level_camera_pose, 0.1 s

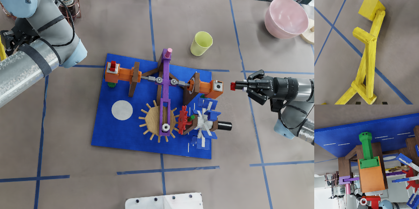R 425 680 341, -96 26 12, -16 -13 -98, 10. L -307 753 424, -52 80 -31, 58 60 56, 34. Camera 850, 19 92 34, 98 -20 0
R606670335404526512484487402010 L423688356448580469558560556034

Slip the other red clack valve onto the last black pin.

R599669334402519508492502400000
